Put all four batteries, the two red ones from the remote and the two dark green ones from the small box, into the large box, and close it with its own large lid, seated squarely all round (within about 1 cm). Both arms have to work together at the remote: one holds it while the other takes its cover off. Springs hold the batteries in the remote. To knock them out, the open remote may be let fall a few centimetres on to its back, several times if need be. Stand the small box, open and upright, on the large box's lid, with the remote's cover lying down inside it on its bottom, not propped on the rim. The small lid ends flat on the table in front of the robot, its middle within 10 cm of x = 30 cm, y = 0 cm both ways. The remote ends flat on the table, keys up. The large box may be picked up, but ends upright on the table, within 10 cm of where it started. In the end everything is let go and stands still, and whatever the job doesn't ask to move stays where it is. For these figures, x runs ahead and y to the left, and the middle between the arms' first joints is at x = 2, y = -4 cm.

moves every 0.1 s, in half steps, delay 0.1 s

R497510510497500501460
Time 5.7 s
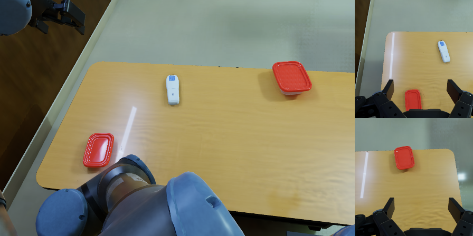C553 R608587359507588546599500484088 L427586384507588547599499487087

R493522519496498500460
R484552548490496501460
R477576568488494500460
R468604592481492501466
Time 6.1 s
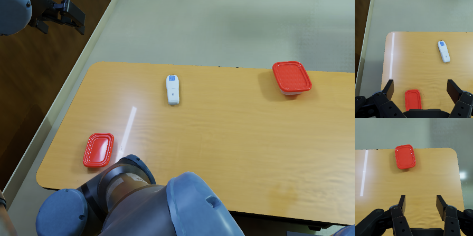C553 R606595366506591542599500486045 L427586384507588547599499487087

R466614598479492500475
R462620605478492501490
R461616607480492502500
R461616607478490501500
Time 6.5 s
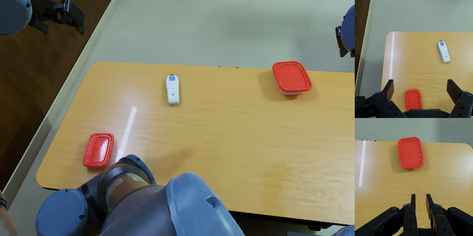C553 R599616385504595530600499491019 L427586384507588547599499487087

R463618608478490501500
R463618608478490501500
R463618608478492501500
R463618608478492501500
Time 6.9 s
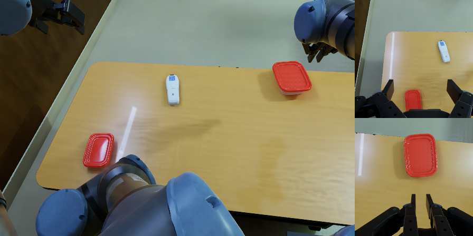C553 R593638405502599516600499497019 L427586384507588547599499487087

R462618605478490501500
R464614599480490502500
R468610592481492501500
R477598563487496502500
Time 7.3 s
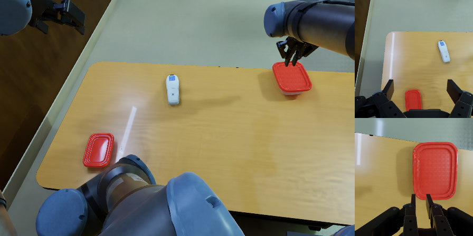C553 R586659423500600504600500502019 L427586384507588547599499487087

R487590539491496499500
R495568513
R499554506
R497526501
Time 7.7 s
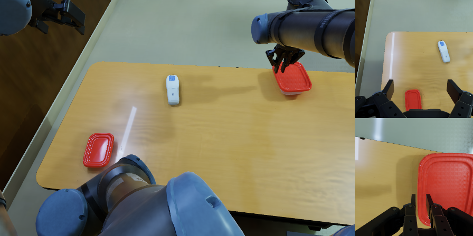C553 R585671428500600500600500504019 L427586384507588547599499487087

R498514499
hold
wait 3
R501508498 L511508504501504498500
R501514498 L523516509501508498500
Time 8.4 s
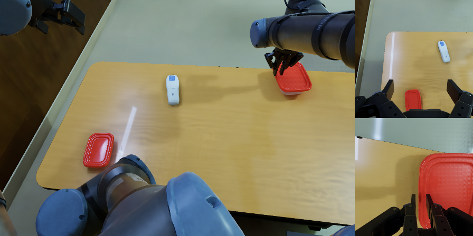C553 R584674428500600500600500504019 L427586384508588547599498487087

R501520498 L555538518505518496500
R503520499 L576554525506526494500
R503514499 L605574535508536491500
R500506500 L616582539509542489500
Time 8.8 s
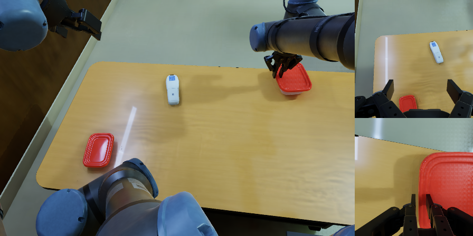C553 R584677428500600500600500504019 L440595388518586548596496472087

R501502498500502500481 L627590541509544489500
R501502498500502500481 L627588541509544489500
R501500498500500500482 L628588542507544488500
R501500498500500500492 L627588541507544488500
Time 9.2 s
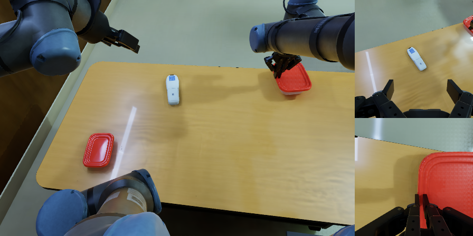C553 R585677428500600500600500503008 L463611396537581545584491446087

R501488498500502500492 L627590541509544489500
R501474498500504500492 L625590540509544489500
R503472506499530502492 L625590540509544489500
R503476518502554501492 L625590540509544489500
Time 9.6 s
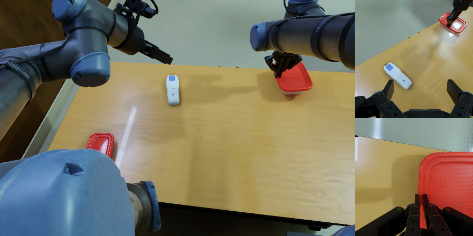C553 R585675428500600500600500501008 L483625402553576537567490427087

R505488524500580500492 L628590539509544489500
R506492522500586500492 L626590538509544489500
R510492522500592500492 L625586540509542489500
R511492520500590500493 L625588540509542489500
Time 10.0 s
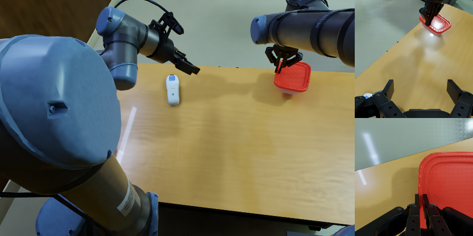C553 R585673431500600500589500454008 L506642410567570525543490410087

R516496516500590500492 L627588541509544489500
R520498509500590500492 L625588540509544489500
R527500502500592500492 L625588540509544489500
R530498501500590500493 L625588540509544489500
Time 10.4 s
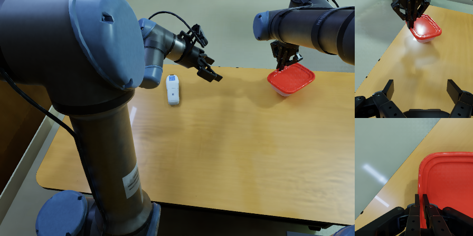C553 R589672434500600500543500409008 L532660418577564507513494401087

R531500499500586500492 L623588534509540489500
R529500498500580500493 L619586529508536491500
R520500498500558500493 L606576517504526493500
R515500497500540500492 L594566508503518495500
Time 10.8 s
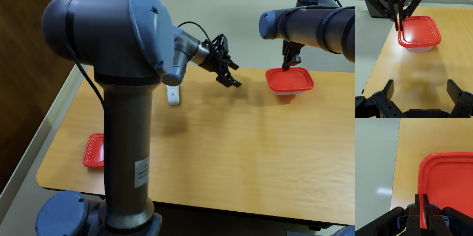C553 R593672433500600500498500400008 L552673423580559493492499400087

R507500500500516500493 L585558496501508498500
R504498500500508500492 L584558491
L565544491
L545532494
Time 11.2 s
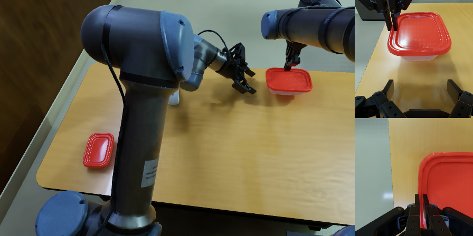C553 R594673433500600499486499401008 L569685423581558488486500401087

L520514498
L508508498
hold
hold
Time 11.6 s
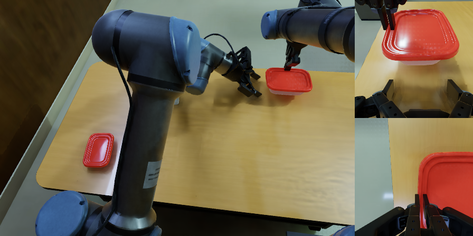C553 R594673433500600499486499401008 L572686422581558489486500401087

L510502499
L520502498
L533500496
L535500495
L535500495
L533500496
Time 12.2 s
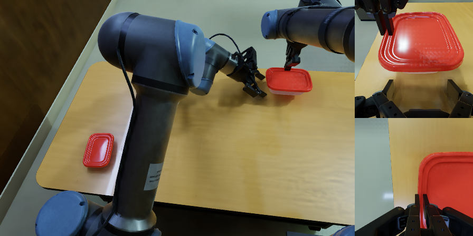C553 R594673433500600499486499401008 L577686422581558488486500401087

L530500496
L527500497
L515502497
L505502499
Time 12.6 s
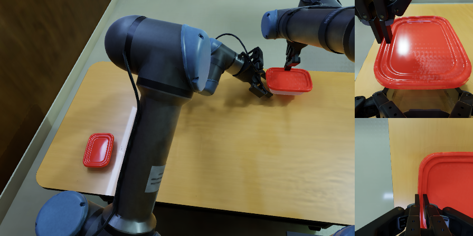C553 R595672433500600500485500401008 L582686421580558489486500401088

L501500498500500500487
L501500498500500500487
L501500498500500500487
hold
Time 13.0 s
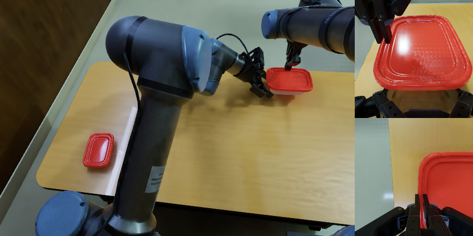C553 R595672433500600500485500401007 L582686421580558489486500401087

R498496499503500506493
R500492500504500514493
R500486500503500523493
R503484499502500524493
R503482499504500525493
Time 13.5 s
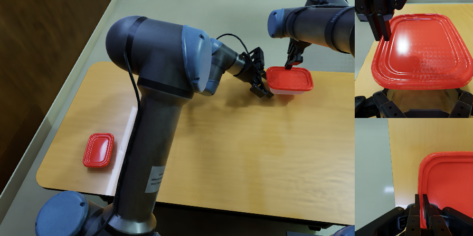C553 R594671433491600501486500401008 L582686421580558489486500401087

R504482500504500525493
R507478500503500515493
R513476498500500507493
R510470499497500482493
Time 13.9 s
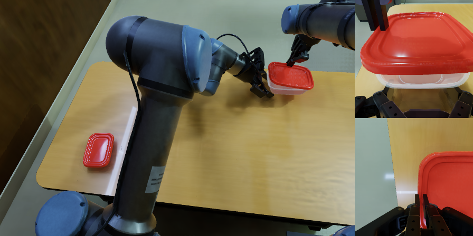C553 R595667433477597503486500401008 L582686421580558489486500401087

R507464500495500465493
R499466502495500460493
R500476500496500470493
R500488500497500485493
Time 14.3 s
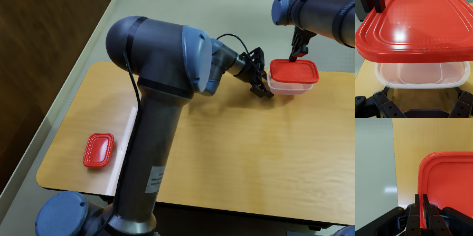C553 R596661433497600500486500401008 L582686421580558488486500401087

R500496500500500493493
hold
hold
hold
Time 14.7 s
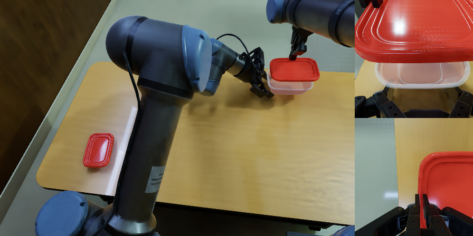C553 R595660433500600500486500401007 L582686421580558489486500401087

hold
R502504485 L500502500
R500506472 L500504500
R499514437 L500504500500500500514
R497522413 L500506500
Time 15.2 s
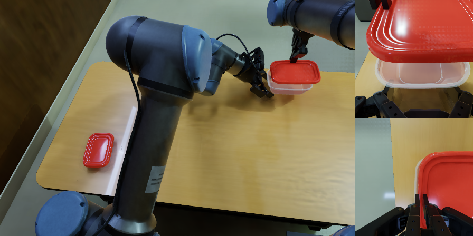C553 R596661430500600500486500401007 L582686421581558489486500401087

R496530378 L500504500
R494534363
R493538355 L486502504
R494540358 L472502505
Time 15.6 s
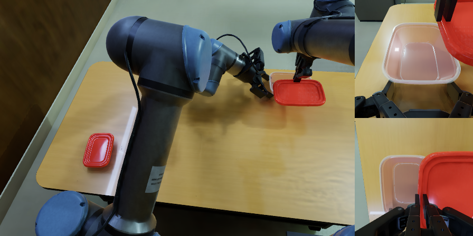C553 R595666407500600500486500401007 L582687421580558489486500401087

R496550394 L442492508
R498560423 L428480509
R498574467 L406448511
R500580484 L400422509499498502500
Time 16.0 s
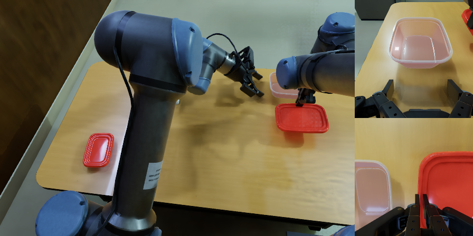C553 R594676389500600500486500401007 L572685422580558488486499401087

R500564500 L383416490498484511460
R501542498 L375434469496472519460
R501518498 L364456444493458528460
R501510498 L361464436491452532460
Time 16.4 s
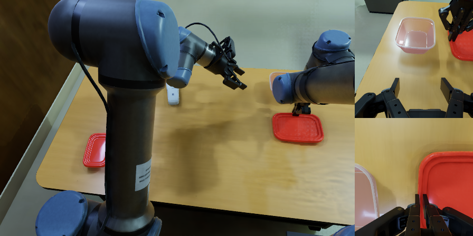C553 R594686388500600500486501401008 L547672418575566498501496400054

R501504498500500500514 L359472428490448533466
R501504498500500500505 L359472428492448534472
R501486498498500499505 L359476428490448533486
R500466500498500499495 L359476428489448531500
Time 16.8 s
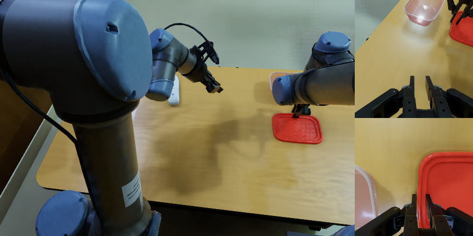C553 R594686388500600500486500401012 L521667404556581516535494407020

R499450502 L358482425486448529500
R499450502 L358484425484448528500
R501470503 L357490424483448525500
R501486503 L357494424483450522500
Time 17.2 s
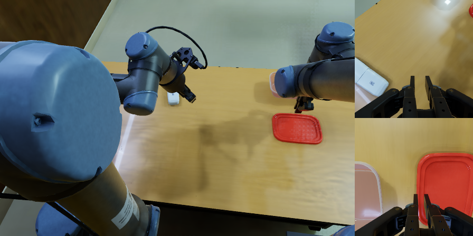C553 R594678388501600500486500401012 L494664391534591522565494424019

L358500423482450520500
L359502424480448519500
L358506423478446515500
L358508423476446514500
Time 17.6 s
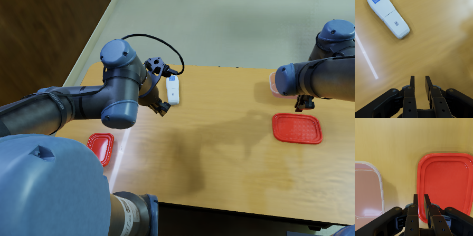C553 R594678388501600500486500401012 L471664378517597519585495447019

L358512423477448512500
L359512424477448512500
L368516429478452510500
L379518433481454510500
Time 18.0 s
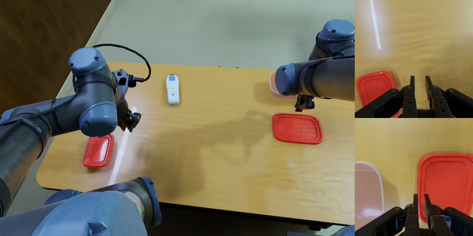C553 R594678388501600500486500401012 L442667362504600506598497483019

L419536453487470506500
L451550472493482505500
L484554491496494502500
L493546496
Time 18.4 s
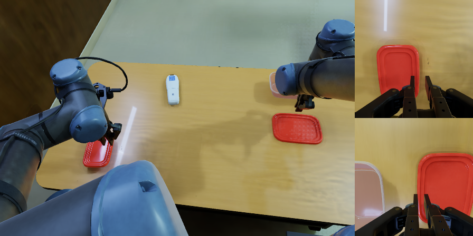C553 R594678388501600500486500401012 L431673356500600501600500497019

L500524500
L500510500
hold
hold
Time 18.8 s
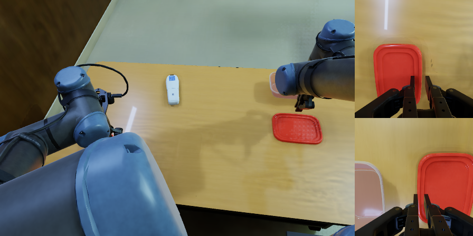C553 R594678388501600500486500401012 L431678356500600500600500498019

R500486500 L500506500
R500472500 L500514500
R493446500503492499540 L503520499500502500500
R485432498505482496540 L503520499
R459436499510452487540 L503512499
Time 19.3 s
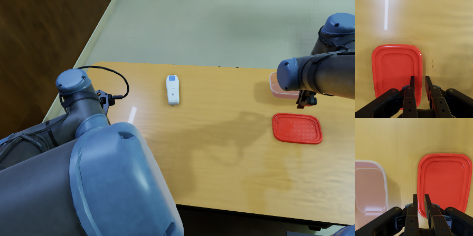C553 R593670388501600501490502400027 L431680356499600500600501497019

R440452500514426480540 L500504500
R424468500516408477540 L500500500499500497481
R422472499517404475535 L500500500499500497481
R419474497518404476522 L500500500500500500481
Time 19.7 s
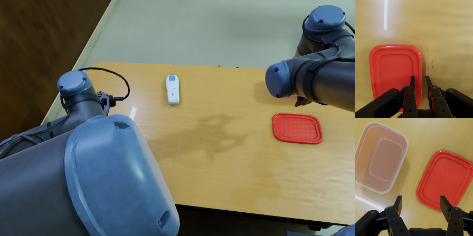C553 R581662388511598514542509409078 L431681356500600500600500497008

R419474497518404476510 L500500500500502500493
R418476499522406478500 L500486500500500500493
R417480500524406479500 L500470500500500500493
R415486499529406486500 L506440506500494500493
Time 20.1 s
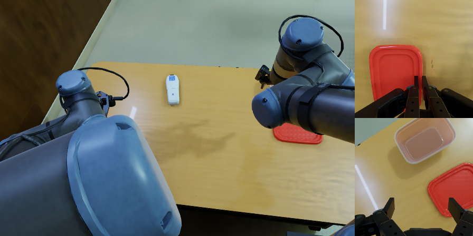C553 R566657389510593535587509452087 L431679356500600500600500497007

R411490497529408494500 L512420511500490500493
R409496498533410503500 L543424541500464500493
R406500499535410507500 L572442567502442501493
R403508500538410515500 L599464589500420500493
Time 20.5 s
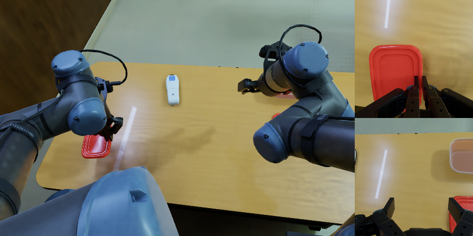C553 R551655389488585552599512503087 L436667360500600500599500511007

R403510497539412520500 L605468595500414500493
R403514497541412526500 L609474600500410500493
R401516496540412527500 L611472601500410500493
R401518496539412529500 L611474601500410500493
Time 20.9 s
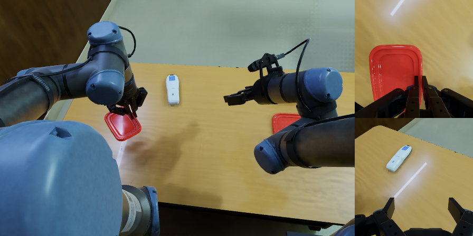C553 R531657389441563551574516566087 L457661380500600500574500567007

R401516496539412529500 L609472600500410500493
R404518495537418528500 L602476591500418500493
R405518496535424527500 L594478584500424500493
R410522499522448517500 L567484560500446500493
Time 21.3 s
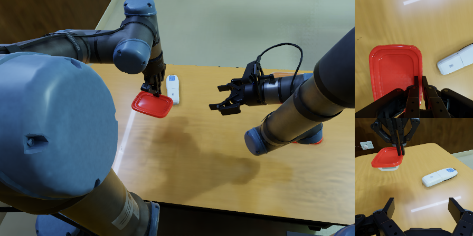C553 R514659388413542527533507594087 L474657395500600500535500594007

R416526505515470511500 L546490540500464500493
R435524504503490502500 L519496515500486500493
R451520504 L508498507500494500493
R477512500
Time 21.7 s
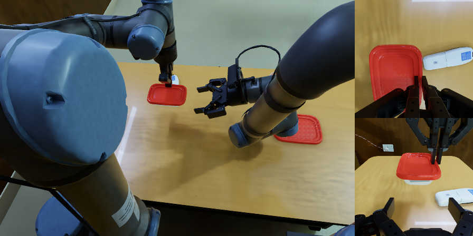C553 R501662389407534514514500599087 L482655402500600500514500599007

R488508500
hold
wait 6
R486498501
R469494501
